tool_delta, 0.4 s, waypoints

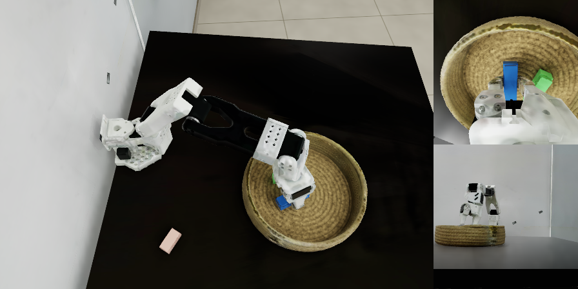R 129 505 152, 19 98 -8, -37 15 92, 18. Camera 540, -1 89 46, 100 1 0

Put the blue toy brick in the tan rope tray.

R503498502500500500487
